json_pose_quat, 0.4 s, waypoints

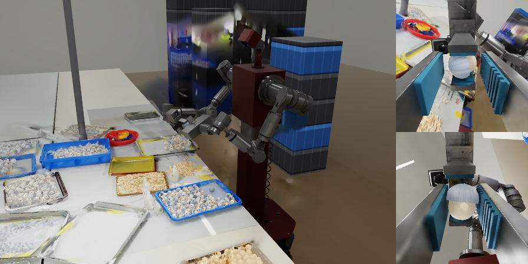R 409 22 246, -10 98 19, -49 12 -86, 24. L 409 35 250, 10 -98 -19, -87 -18 46, 35. Camera 942 1681 839, -32 -88 -34, -94 34 0
{"right": {"position": [0.409, 0.022, 0.246], "rotation": [0.737, -0.623, 0.125, 0.229], "gripper": 0.024}, "left": {"position": [0.409, 0.035, 0.250], "rotation": [0.526, 0.681, -0.365, 0.356], "gripper": 0.035}}

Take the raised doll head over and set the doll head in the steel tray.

{"right": {"position": [0.409, 0.022, 0.247], "rotation": [0.737, -0.624, 0.123, 0.230], "gripper": 0.015}, "left": {"position": [0.408, 0.040, 0.255], "rotation": [0.527, 0.680, -0.365, 0.356], "gripper": 0.033}}
